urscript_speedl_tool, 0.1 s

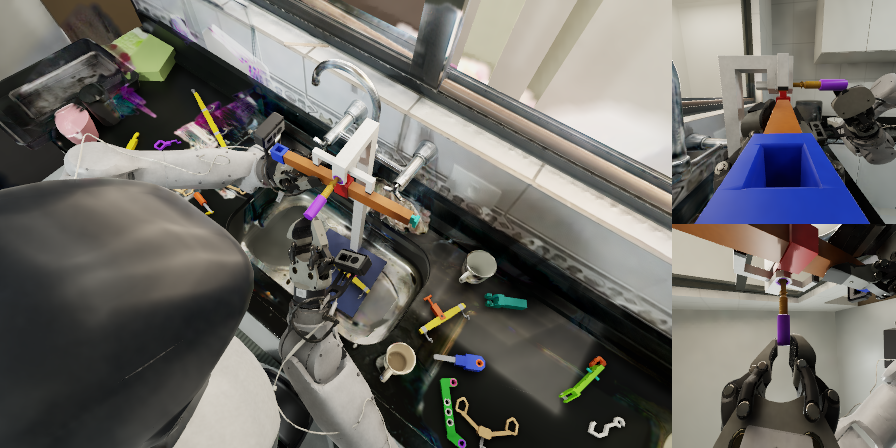R -42 569 292, 4 -63 78, -74 50 44, 16. L -29 606 411, 69 -56 -45, -55 -1 -83, 19. Camera 931, 0 89 45, 100 0 0

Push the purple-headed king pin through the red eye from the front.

speedl(in_tool([0.017, -0.001, 0.018, 0.00, 0.00, 0.00]), a=5) # right
rq_move(255) # right
speedl(in_tool([-0.004, 0.002, 0.003, -0.01, -0.02, 0.00]), a=5) # left
rq_move(239) # left
